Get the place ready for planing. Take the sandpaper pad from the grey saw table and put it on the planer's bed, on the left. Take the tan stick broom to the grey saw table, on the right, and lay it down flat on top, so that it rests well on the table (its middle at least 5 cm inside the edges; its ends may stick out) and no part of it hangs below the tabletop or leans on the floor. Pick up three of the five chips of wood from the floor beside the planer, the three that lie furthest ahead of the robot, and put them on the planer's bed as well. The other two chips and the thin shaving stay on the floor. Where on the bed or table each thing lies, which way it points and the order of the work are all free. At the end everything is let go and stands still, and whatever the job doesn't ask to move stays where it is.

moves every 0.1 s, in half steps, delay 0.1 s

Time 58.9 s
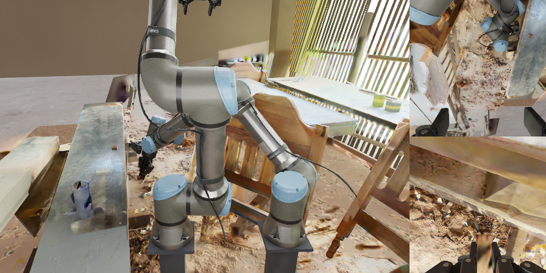C521 R418683577466593484446495584019 L492494537481578559403496474088

R486378488502528500490
R485378490500528500490
R484376489502530502490
R472378487502530502490
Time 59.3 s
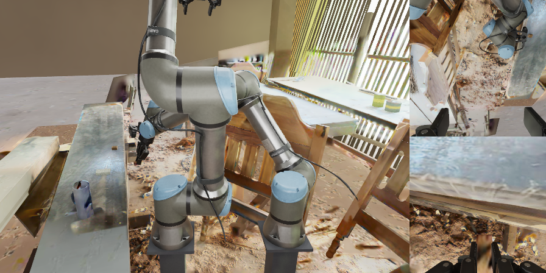C521 R416663576464593490460494591019 L492494537481578559403496474088

R460384485502530502490
R434400483500528502490
R416414482500528502490
R406430481500524500490
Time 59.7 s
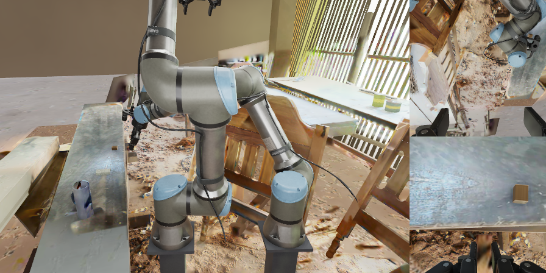C521 R408640573461592499480493598019 L492494537481578559403496474088

R410444481500522500490
R426458484500518500490
R437466486500514500490
R465498492500508500490
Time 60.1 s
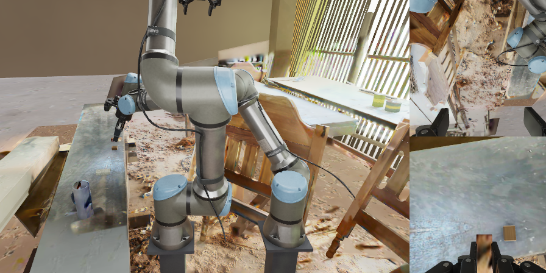C521 R392629570461592505493492599019 L492494537481578559403496474088

R484522497
R498540500
R500540498
R500540498
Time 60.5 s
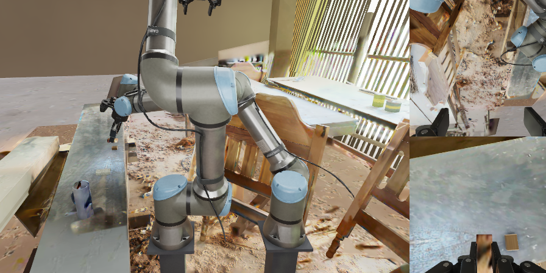C521 R389631570461592506496492600019 L492494537481578559403496474088

R500540498
R498540500
R498540500
R498540500
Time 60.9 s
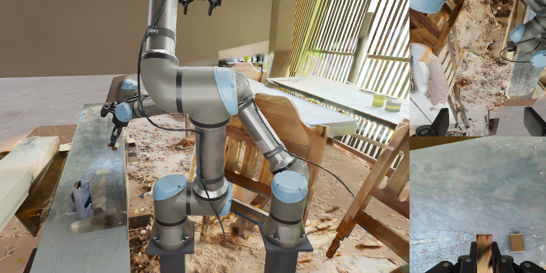C521 R389637570461592506496492600019 L492494537481578559403496474088

R500540500
R500540498
R500540498
R500528498500500498525
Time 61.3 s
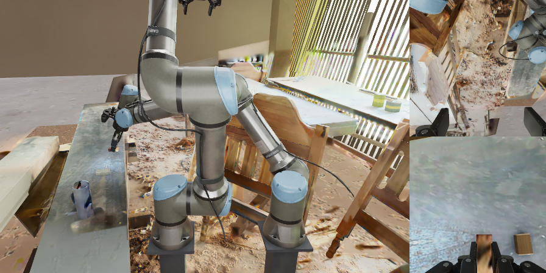C521 R389642570461592506496492600019 L492494537481578559403496474088

R500516500500500498525
R500508500500500498525
R498506498500500500515
R498506498
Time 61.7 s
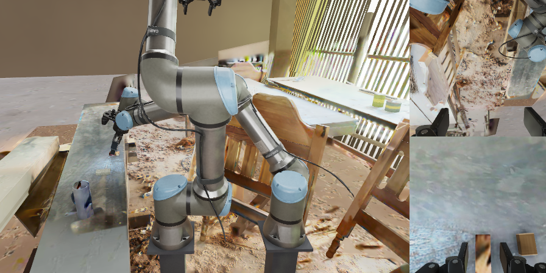C521 R389645570461592506496492600043 L492494537481578559403496474088

R498506498
hold
hold
hold
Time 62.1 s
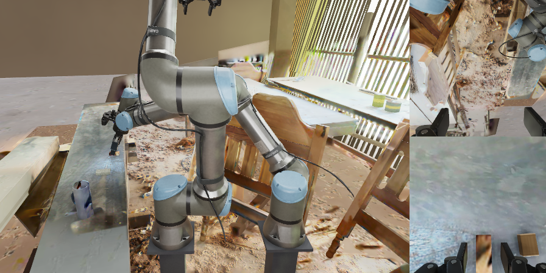C521 R389645569461592506496492600044 L492494537481578559403496474088

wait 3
R502482500
R502466500
R518442503
R531428507
R541428509
